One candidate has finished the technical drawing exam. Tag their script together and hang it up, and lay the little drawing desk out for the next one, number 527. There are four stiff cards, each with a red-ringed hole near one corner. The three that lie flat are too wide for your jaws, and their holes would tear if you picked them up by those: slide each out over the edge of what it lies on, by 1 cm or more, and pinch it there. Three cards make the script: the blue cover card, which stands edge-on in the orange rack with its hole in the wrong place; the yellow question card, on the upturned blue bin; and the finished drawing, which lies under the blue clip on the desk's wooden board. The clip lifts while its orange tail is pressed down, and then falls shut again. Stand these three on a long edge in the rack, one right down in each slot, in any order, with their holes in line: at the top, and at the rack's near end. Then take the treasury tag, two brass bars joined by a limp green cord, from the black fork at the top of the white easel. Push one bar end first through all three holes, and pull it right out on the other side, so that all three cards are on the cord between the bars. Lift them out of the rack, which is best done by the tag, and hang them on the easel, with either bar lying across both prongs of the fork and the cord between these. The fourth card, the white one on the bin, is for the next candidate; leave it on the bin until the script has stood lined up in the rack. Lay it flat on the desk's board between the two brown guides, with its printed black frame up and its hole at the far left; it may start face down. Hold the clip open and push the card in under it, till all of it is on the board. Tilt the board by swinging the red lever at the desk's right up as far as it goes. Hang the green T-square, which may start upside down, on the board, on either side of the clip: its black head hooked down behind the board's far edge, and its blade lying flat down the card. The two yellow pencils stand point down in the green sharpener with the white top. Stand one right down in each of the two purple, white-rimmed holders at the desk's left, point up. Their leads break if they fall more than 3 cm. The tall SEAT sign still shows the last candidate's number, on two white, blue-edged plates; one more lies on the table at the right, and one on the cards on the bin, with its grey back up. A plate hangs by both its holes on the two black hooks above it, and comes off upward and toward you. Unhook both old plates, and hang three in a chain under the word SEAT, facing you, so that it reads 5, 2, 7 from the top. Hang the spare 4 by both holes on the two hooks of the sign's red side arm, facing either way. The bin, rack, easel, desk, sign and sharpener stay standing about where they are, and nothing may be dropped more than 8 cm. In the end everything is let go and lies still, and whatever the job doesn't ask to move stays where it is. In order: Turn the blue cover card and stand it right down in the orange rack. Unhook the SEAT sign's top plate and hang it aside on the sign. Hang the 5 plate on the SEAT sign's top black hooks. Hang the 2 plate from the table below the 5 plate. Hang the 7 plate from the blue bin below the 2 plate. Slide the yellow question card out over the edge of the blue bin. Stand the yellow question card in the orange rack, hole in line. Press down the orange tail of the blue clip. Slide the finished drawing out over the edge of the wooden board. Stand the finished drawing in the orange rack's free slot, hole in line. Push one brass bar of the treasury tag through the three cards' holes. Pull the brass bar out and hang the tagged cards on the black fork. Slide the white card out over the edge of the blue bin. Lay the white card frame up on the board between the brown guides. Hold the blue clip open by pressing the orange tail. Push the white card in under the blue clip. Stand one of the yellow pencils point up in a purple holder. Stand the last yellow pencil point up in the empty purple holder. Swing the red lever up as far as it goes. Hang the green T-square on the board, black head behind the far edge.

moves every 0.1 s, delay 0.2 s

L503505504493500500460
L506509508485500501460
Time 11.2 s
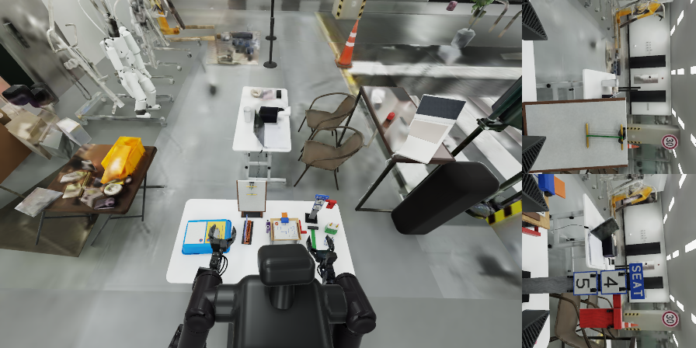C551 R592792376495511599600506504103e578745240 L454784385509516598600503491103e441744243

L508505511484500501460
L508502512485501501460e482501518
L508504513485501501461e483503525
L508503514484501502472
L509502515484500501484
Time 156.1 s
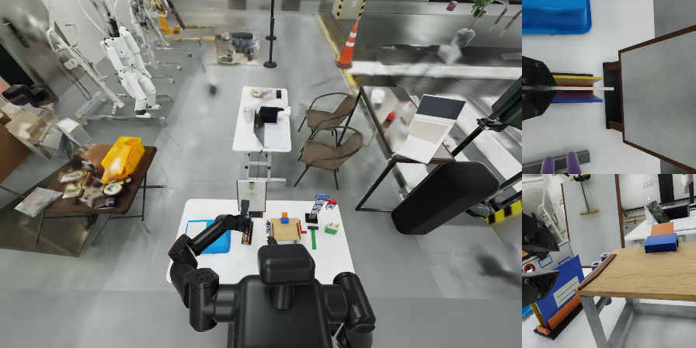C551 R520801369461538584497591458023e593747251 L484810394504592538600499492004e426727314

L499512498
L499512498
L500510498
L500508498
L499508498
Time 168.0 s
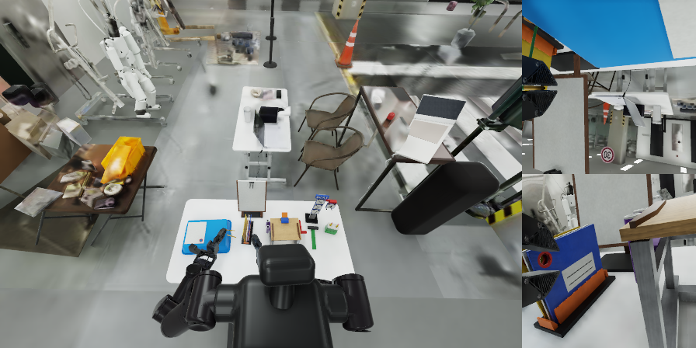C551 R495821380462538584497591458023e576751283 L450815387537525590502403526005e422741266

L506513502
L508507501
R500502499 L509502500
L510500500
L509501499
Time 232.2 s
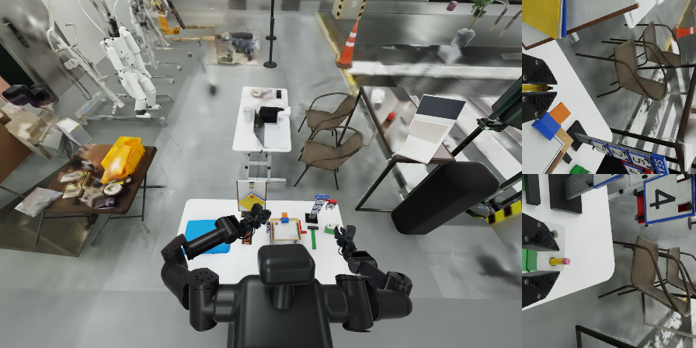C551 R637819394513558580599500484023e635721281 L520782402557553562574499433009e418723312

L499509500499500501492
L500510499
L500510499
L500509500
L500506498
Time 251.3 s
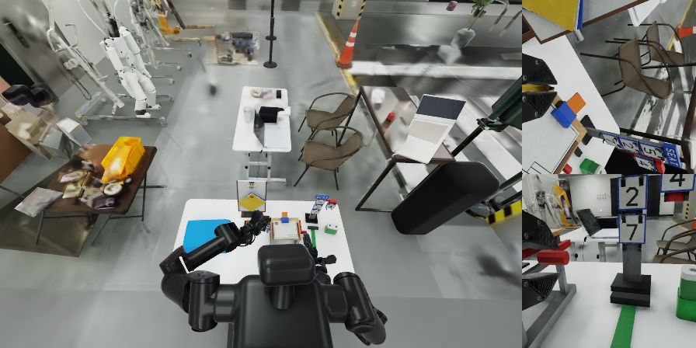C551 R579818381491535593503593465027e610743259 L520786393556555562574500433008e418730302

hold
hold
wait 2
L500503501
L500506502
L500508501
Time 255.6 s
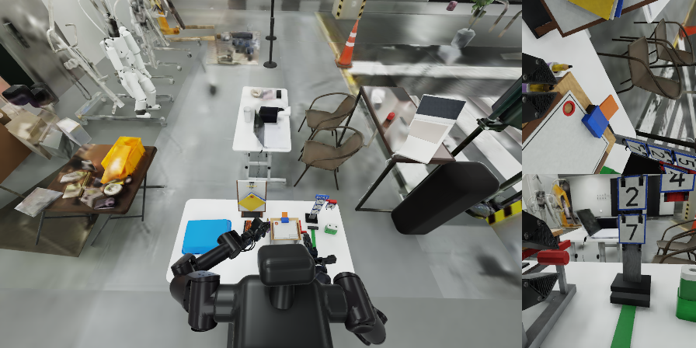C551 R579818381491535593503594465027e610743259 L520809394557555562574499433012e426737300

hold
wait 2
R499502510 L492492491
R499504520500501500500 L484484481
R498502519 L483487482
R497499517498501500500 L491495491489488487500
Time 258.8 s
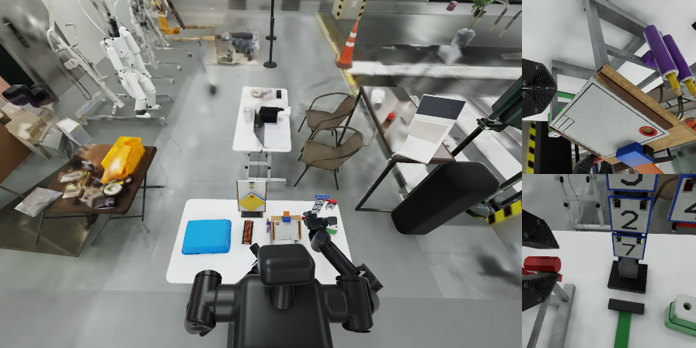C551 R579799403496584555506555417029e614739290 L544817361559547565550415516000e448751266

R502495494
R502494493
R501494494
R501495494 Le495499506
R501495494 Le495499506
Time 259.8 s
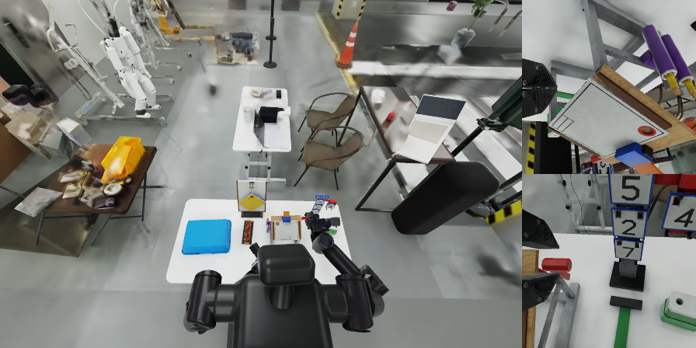C551 R580791398496583555506555417029e617737287 L544817361559547566550415516000e447751267

R499502498
R499502498
R499501498
hold
hold
hold
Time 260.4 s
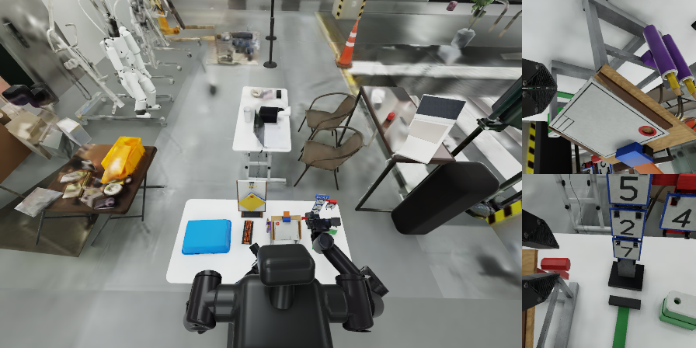C551 R580791398496583555506555417029e617737286 L544817361559547565550415516000e447751268

hold
R506509490502496497540 L500498504
R512518479504492493540 L501496509
R519526470502491491540 L502493511
R513519477501494494540 L501494509
R513519481502494494532 L501495507
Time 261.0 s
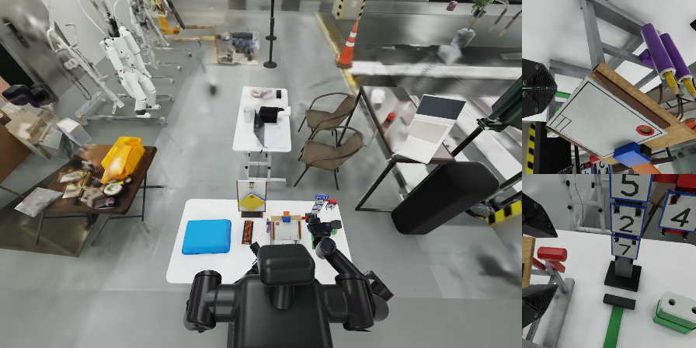C551 R582795393497581558515558420061e621736281 L544816363559547565550415516000e447751269

R514522480503492492521 L501495506
R518528474502491490509 L501494507
R518532483502490490500 L501494508
R519536492502490489500 L501494508e496499510
R518530497502492490500 L501494507e496499509
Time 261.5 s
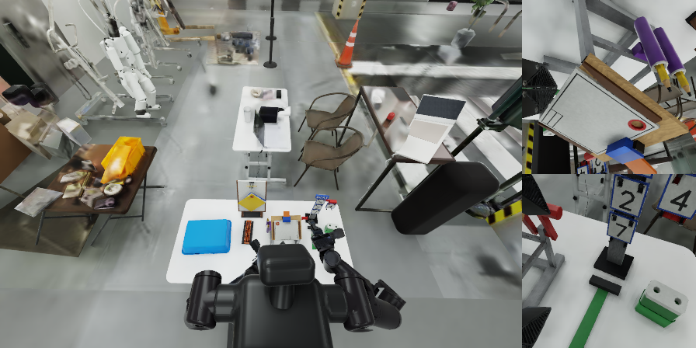C551 R589807383499578563536559427099e627732273 L544814366559548565550415516000e447751271

R514528505503493492500 L500495505
R514528515503492491500e490509508 L500496503
R513530518503492491500 L500496503
R508518514502496495500 L500497503
R509519513502496494500 L501501495
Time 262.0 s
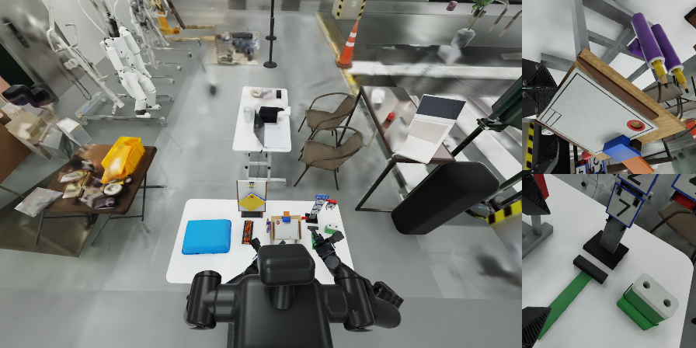C551 R596821385502575566554554436099e626733274 L544814367559548565550415517000e446751273

R510524518503493492500 L501506488
R512530519503492491500 L501511481
R508518516503495494500 L502511482
R503506508501486486500 L492499481499501493540
R500500503500474476500 L482488478500501487540
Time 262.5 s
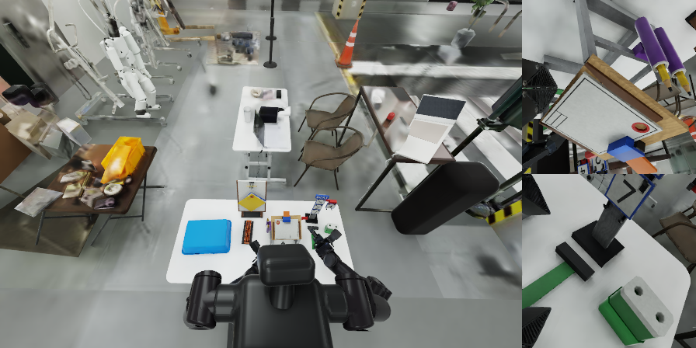C551 R602834392505572569568548445099e621736281 L544816363559547566550415516000e444750270

R504498503500481482500 L481495482499501492537
R505497504500483482500 L482492484499501492519
R502498502500476476500 L480481485501501487508
R503498503500481481500 L479488487500501490500
R505507515501490488500 L481491486500501491500
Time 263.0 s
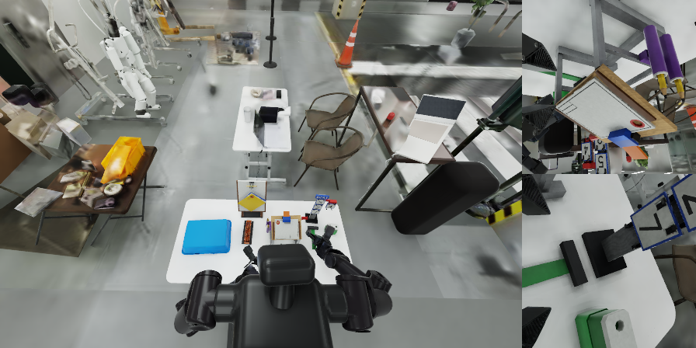C551 R600835392504572570594520474099e622734286 L537808357568534565533407515042e436748265

R503519524502492490500 L481484486501501488500
R499521525502493492500 L480488486500501490500
R498509516502497496500 L478486485499502489500
R500500508 L476481484499502486500
R501499503 L479487487500502491500
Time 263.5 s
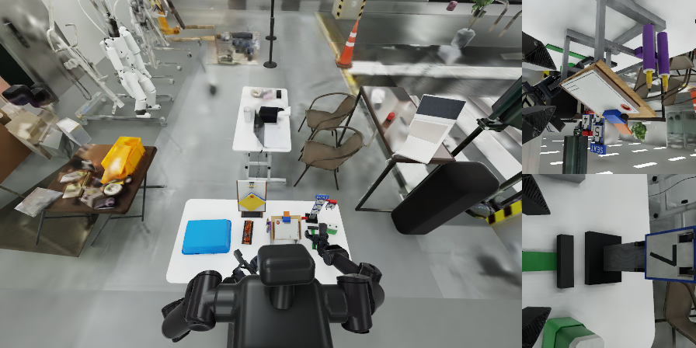C551 R602841400505570571600500493099e617735294 L527799351575517564511402514043e424741261

R501499502 L480487486500503491500
R500498502 L478481485499504487500
R500498502 L480488488499503491500
L481489488500503492500
L481486486499503489500
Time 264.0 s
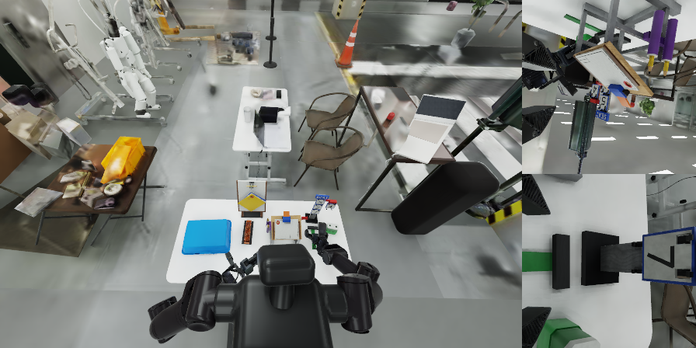C551 R602841400506570572600500493099e616736295 L517790346580503560493401514043e416735261

L479489489499503491500
L488496493499502495500
L491496494499501496500
L491493494500502495500
L490494494500502495500
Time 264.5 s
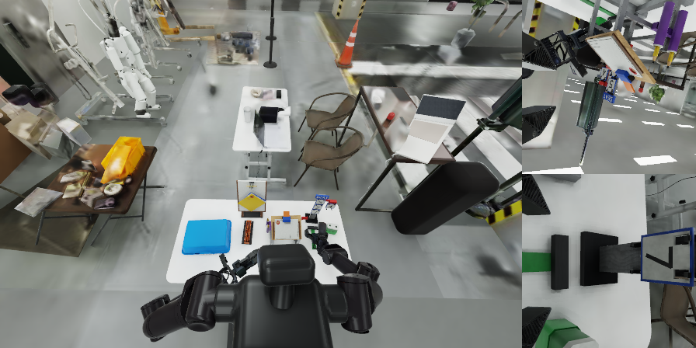C551 R602841400506570572600500493099e616736295 L509784342582491557479404516043e411731262

L491496495499501496500
L494497495499501497500
L494497496500501497500
L494497496
L494497496499501498500
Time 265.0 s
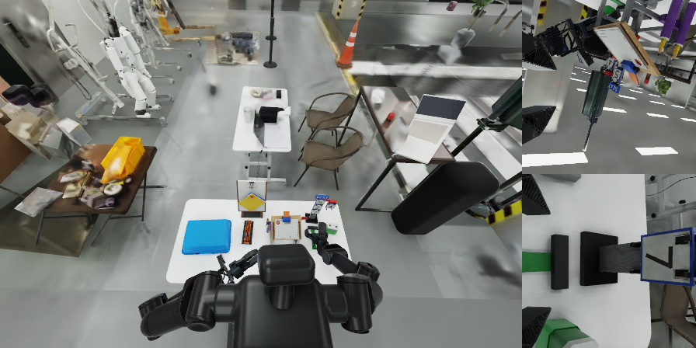C551 R602841400506570572600500493099e616736295 L505781340582485555472406517043e409729263

L495497496499501497500
L497499497
L499501499
hold
hold
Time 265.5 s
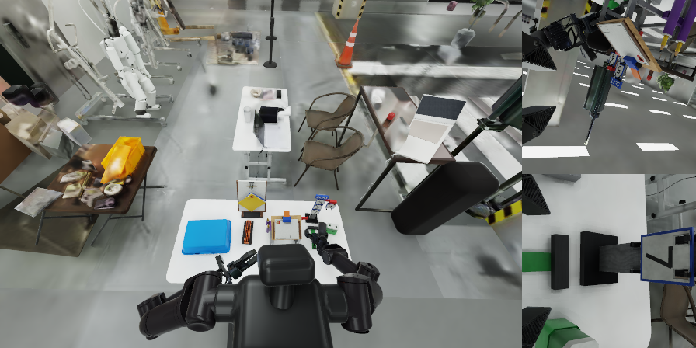C551 R602841400506570572600500493099e615736295 L503779339582483554469407517043e408729263

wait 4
R500505505
R501510511
R499511514
R498511515
R499511515500501501500
R499511515
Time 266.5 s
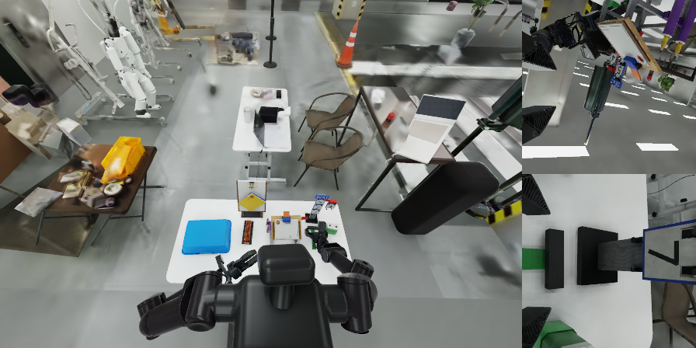C551 R603845404505570572600500493099e610737299 L503779339582483554469407518043e408729263

R498506511
R498502506
R499501502500500500465
R499501500500500500465
R498500501500500500470
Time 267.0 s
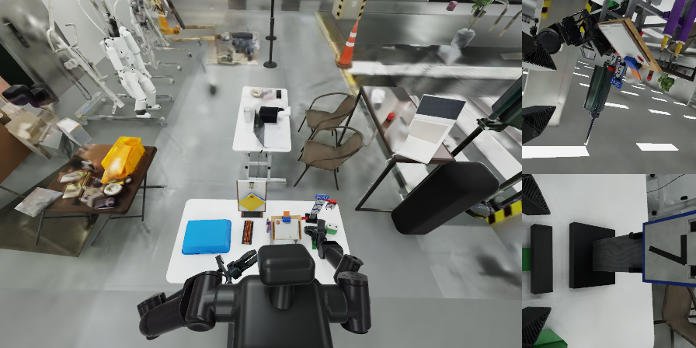C551 R604848409506570572600500492097e600739306 L503779339582483554469407518043e408729263

R498500500500500500485
R498500500500500500488
R499501500500500500488
R500501499500500500488
R499485500
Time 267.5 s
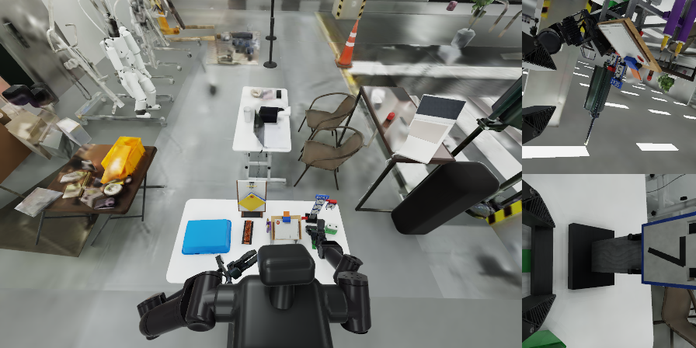C551 R603848409506569572600500492076e600738305 L503779339582483554469407518043e408729263

R500470500
R504473499
R504474496500500503490
R500470493499500505490
R504467495500500505490
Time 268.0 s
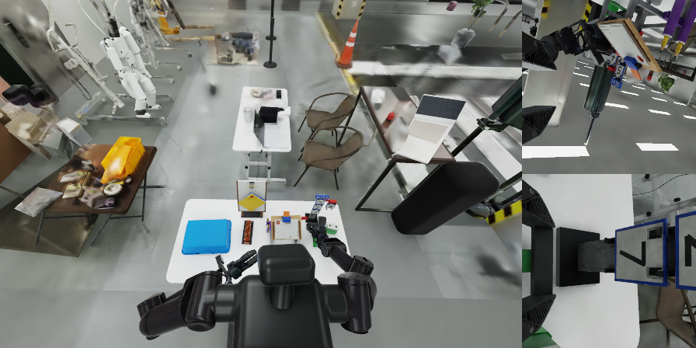C551 R602839409505569572600501492076e612735301 L503779339582483554469407518043e408729263

R504467494499499507490
R503467492499499509490
R505463493500499509490e527482482
R503465491499499510490e524483482
R503465491499500511490
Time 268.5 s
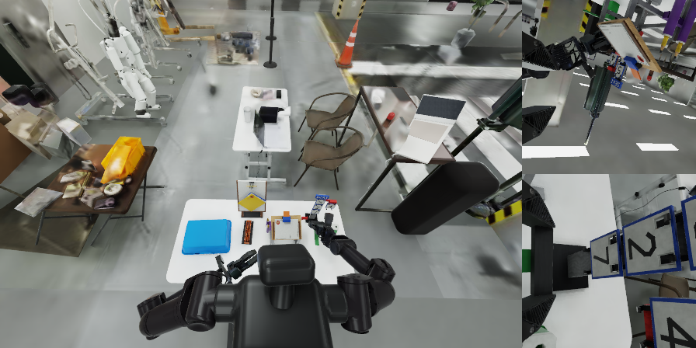C551 R602822407495570571599514493076e627726294 L503779339582483554469407518043e408729263

R504465491499499510490
R503465491499499509490
R503464492499499509490
R502464492500499510490
R497466490499499511490
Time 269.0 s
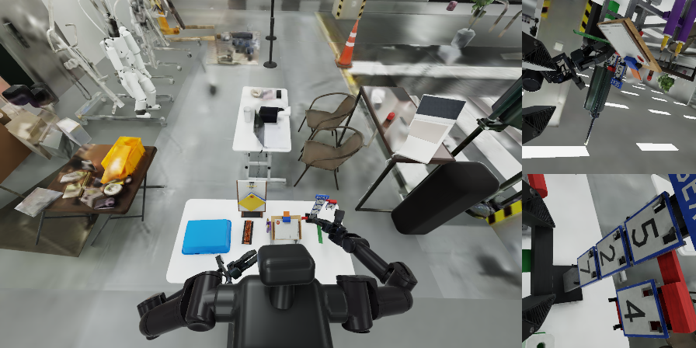C551 R601804403480568570594533494076e638716287 L503779339582483554469407518043e408729263

R491469487498499511490
R488473487498499510490
R481482486497498510490
R474489485496498510490
R470492484496498510490
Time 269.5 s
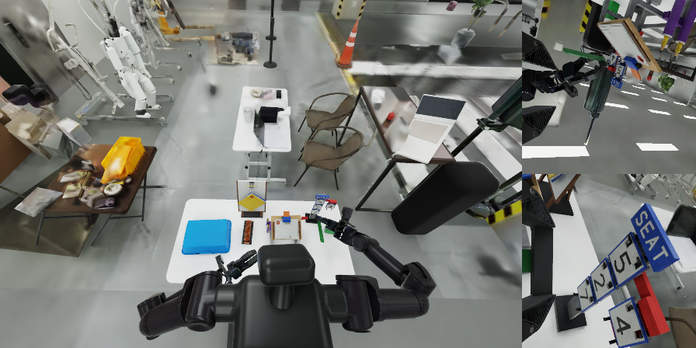C551 R595787397464564568585553495076e644705282 L503779339582483554469407518043e408729263

R468495485496498510490
R467497485496498510490
R466497485496498510490
R465498484496498510490e495513495
R465498484495498510490e494514495
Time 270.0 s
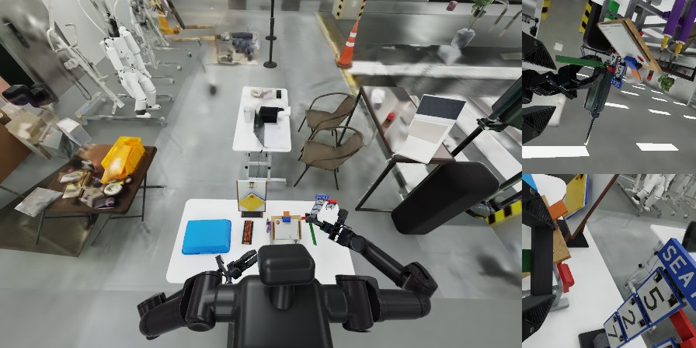C551 R579784390451561563574567494076e644706281 L503779339582483554469407518043e408729263

R465498484495499510490
R465497485496499509490 L511498508
R465497485496499510490 L522495516
R465498484496498510490 L528491521
R479500490497499506490 L517493514
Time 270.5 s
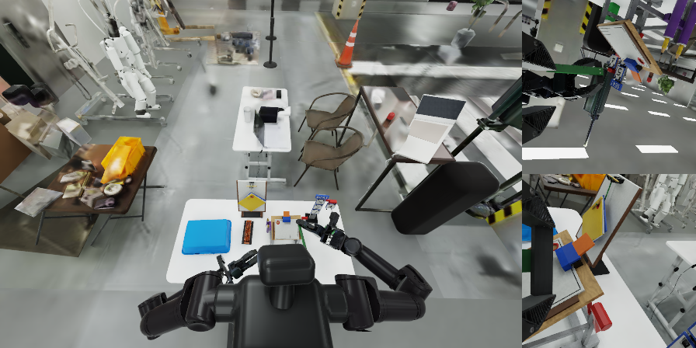C551 R563782384440556558564577492076e642711280 L506780340582484554469407519043e409730264

R478499490497499506490 L517493514
R472498488496499508490 L523495518
R464497484495498510490 L529491522
R464498484496498510490 L517493514
R465497484496498510490 L505496506
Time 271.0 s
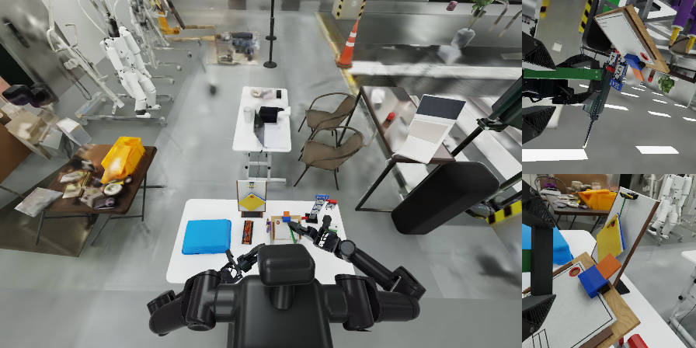C551 R549780379432550553553584489076e639716280 L517777348582483554469407518043e415735266

R467498485496498510490
R478498491497499506490e490514496
R483500492497500505490e491512496
R484499493498500505490
R484499492498499505490
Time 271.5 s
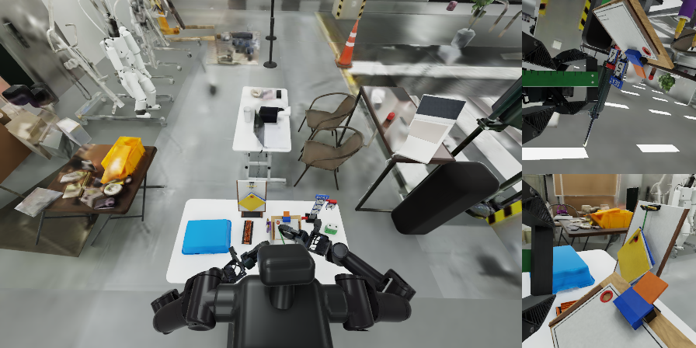C551 R533779373423542548540590485076e634723279 L520776350582482554468407518043e417737267

R486499494498499504490
R489500496498500503490
R491500497498500503490
R493500497
R493500497499500502490
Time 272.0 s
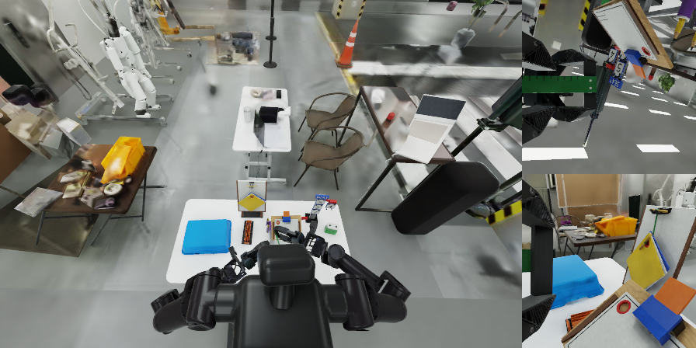C551 R527778370420539546535592484076e632726279 L520776350582483554468407518043e417737267

R493499497499500503490
R493500497
R496501498
R498501499
hold
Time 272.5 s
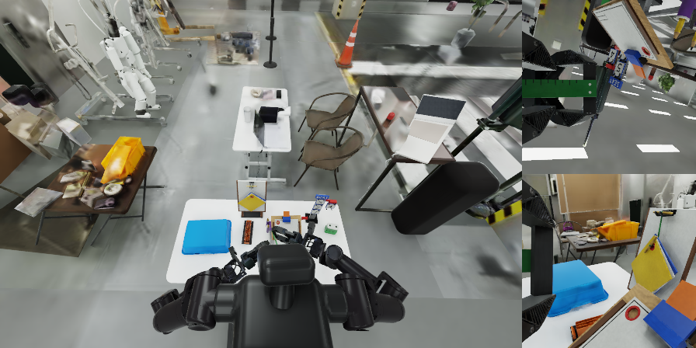C551 R524778369419536546532593483076e631727279 L520776350582483554468407518043e417737267

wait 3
L506499504
L510498507
L511496507499501500500
L508498506
L507497505
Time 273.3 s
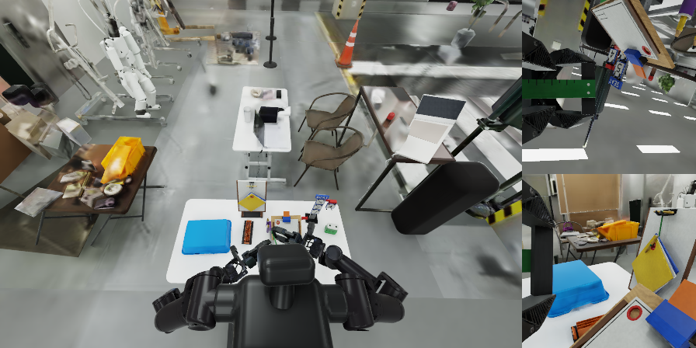C551 R524778369419536546532593482076e630728279 L523776352582483554469407518043e418738268

L508497504
L507498503
L507498504
L505499503
L503499502
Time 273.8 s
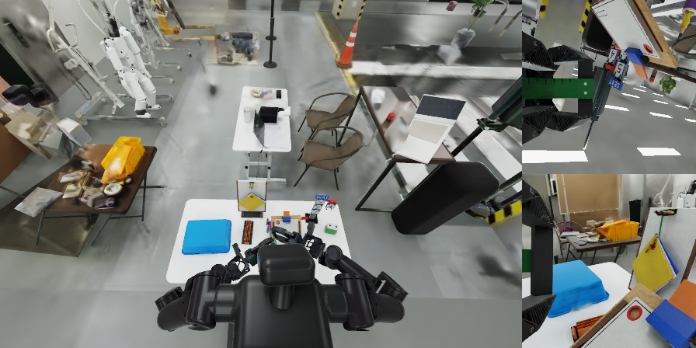C551 R524778369419536546532593482076e630728279 L526774354583484554470407519043e420740269

L502500501
L502500500499500500469
L501500500499500500469
L501499499500500500476
L501500499500500500488
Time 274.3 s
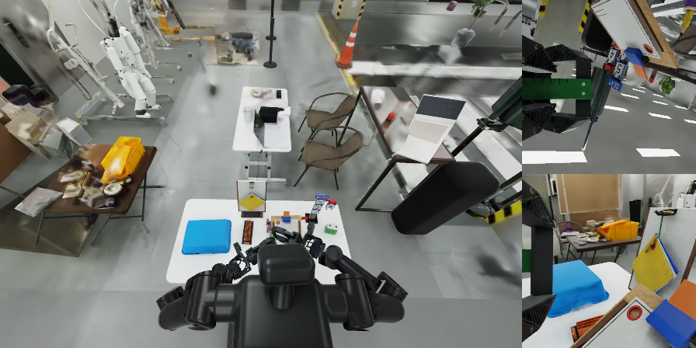C551 R524778369419536546532593482076e630728279 L527774355583484554470407519032e421740270

L500500500500500500488
L500500500500500500488
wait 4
R500500500500500500523
R500500500500500500523
R500500500500500500520
R500500500500500500509
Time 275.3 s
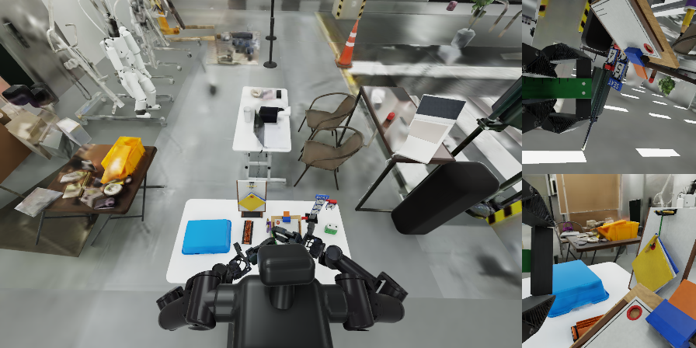C551 R524778369419536546532593482083e630728279 L527774355583484554470407520026e421740270

hold
hold
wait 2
R513495494
R525490487
R528492488
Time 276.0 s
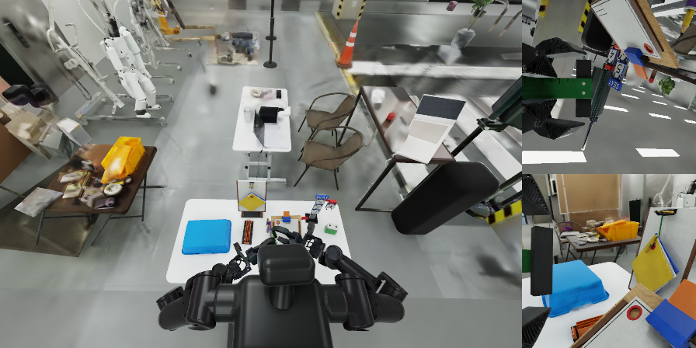C551 R524777369419536546531593482098e631727278 L527774355583484554470407520026e421740270

R530497489501503500500 L503499500502498505490
R534499490502506501500 L507499500503496510490
R536503488501507500500 L508496498503495510490
R535505489501509501500 L505498501503495510490
R536507490501510501500 L503500504503496511490
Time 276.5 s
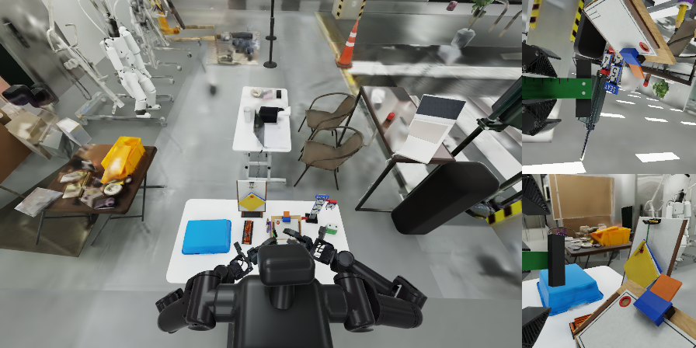C551 R540773363421533553528594483098e641714271 L529774355582492557480403515026e421740267

R537509488501510501500 L502500506503496511490
R523507492501506500500 L502498503502498506490
R522508491500506500500e504490491 L502499504501498506490
R530503494502509502500 L501502507502497510490
R537507490502510502500 L502499508503497511490
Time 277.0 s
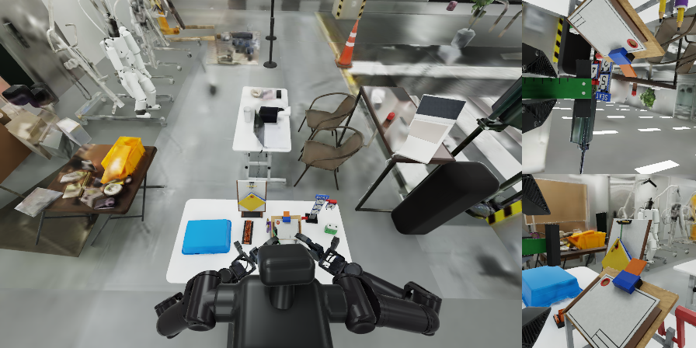C551 R554775360429529564523596483098e645705266 L530775357579502561495401510026e421740264

R522508491500505500500 L502499504501499506490
R507506495 L502499506502498508490
L502503510503496515490
L503500513504495517490
L503499514504496516490
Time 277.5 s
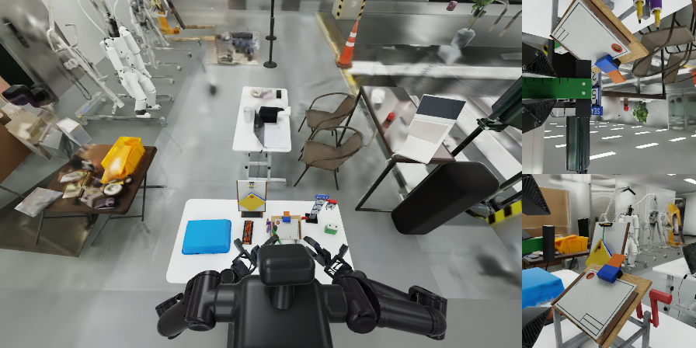C551 R564777357435526572520596483098e647701264 L530778362573516566518402505026e423741264

L503500514504496516490
L503500515504496517490e515509505
L504500514504496517490
L503499515504496517490
L503500515503498517490
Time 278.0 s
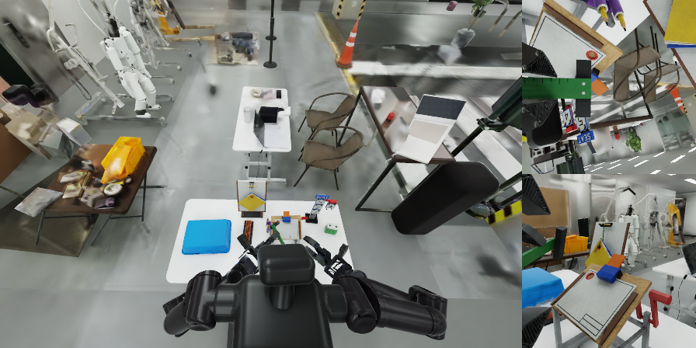C551 R564777358435526572520596483098e647701264 L531780368561532573545411501026e428744266

L503501515501500517490
L502501516500501518490
L503499516500502518490
L504499516500502518490
L503499517499502519490
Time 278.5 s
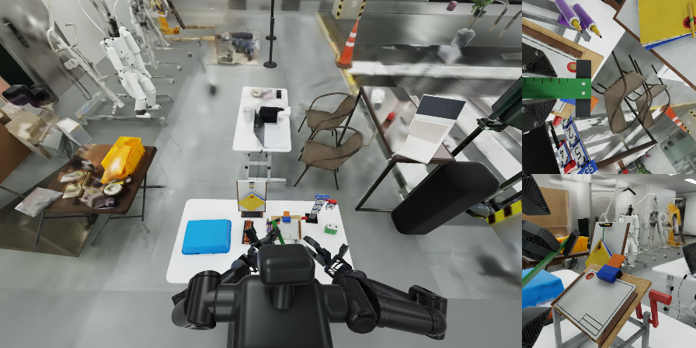C551 R564777358435526572520596483098e647700264 L531782375546548575572431500026e433747274

L503500517499502519490
L503498518500502518490
L503499517499502518490
L503499517499502518490
L504500518500502518490
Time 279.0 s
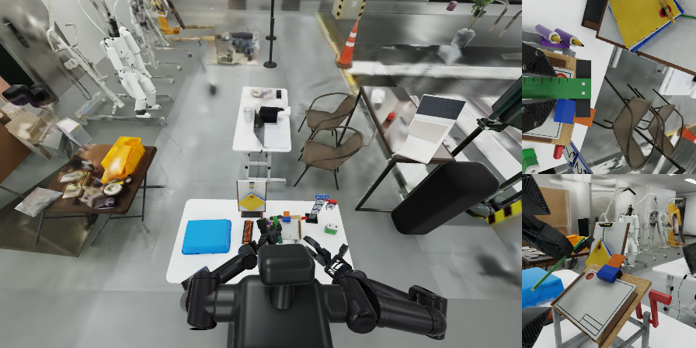C551 R564777358435526572520596483098e647700264 L531784382529563573591459499026e440747288

L504502517499502518490
L503501512500502511490
L503501509500501504490
L500508506
L501508506
